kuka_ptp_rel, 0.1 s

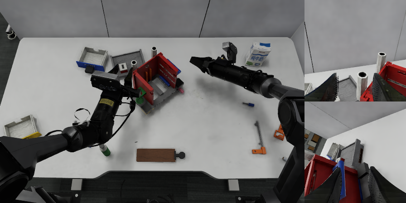R joints 1 119 -67 -73 -54 92, 483 -132 133, 56 77 -29, 34 -54 -77, 31. L joints -40 91 -36 -35 -49 25, 384 110 220, 96 -25 -16, -25 -97 1, 39. Camera -14 16 840, 43 1 -90, 2 -100 0

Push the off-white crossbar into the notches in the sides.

R: PTP_REL {A1 -0.46, A2 -1.67, A3 1.48, A4 2.36, A5 2.83, A6 -2.85}
R: GRIP(33.8)
L: PTP_REL {A1 2.62, A2 -1.80, A3 2.00, A4 8.47, A5 1.13, A6 -4.74}
L: GRIP(48.9)
